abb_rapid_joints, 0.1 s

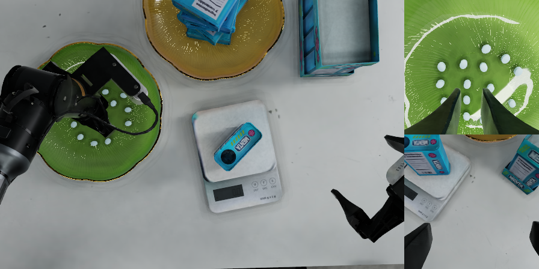R joints -16 61 -41 36 59 -74, 233 -244 182, 41 39 -82, 69 -72 0, 100. L joints -17 111 -76 -4 57 33, 354 171 58, 2 -3 -100, -75 -66 1, 19. Camera 288 -29 805, 0 2 -100, -4 -100 -2
T_ROB_R: MoveAbsJ [-15.8,61.1,-40.6,35.6,59.0,-74.2], vmax, fine, tool0;
T_ROB_R: g_MoveTo 99.8;
T_ROB_L: MoveAbsJ [-16.8,110.9,-76.2,-3.7,57.1,33.2], vmax, fine, tool0;
T_ROB_L: g_MoveTo 19.1;

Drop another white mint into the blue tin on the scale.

T_ROB_L: MoveAbsJ [-16.0,111.8,-74.7,-3.9,55.8,34.3], vmax, fine, tool0;
T_ROB_L: g_MoveTo 20.3;
